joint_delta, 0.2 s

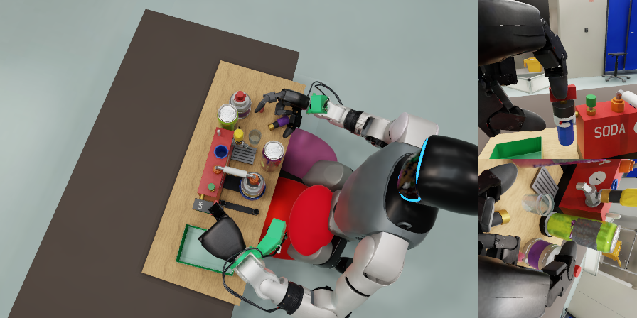R joints -1 -15 -5 29 -1 -29 7, 307 -142 110, 35 89 -28, 88 -22 43, 94, tips -7 29 134, -10 139 127, -42 41 60. L joints -10 45 1 -3 34 -20 -11, 330 168 193, 37 -26 -89, -66 60 -45, 32, tips 4 -66 130, 0 -106 126, -42 -41 59. Camera 259 236 1110, 9 -24 -97, -93 -36 0

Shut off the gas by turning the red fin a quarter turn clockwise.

L499507510485485518478498t500501500i500499500
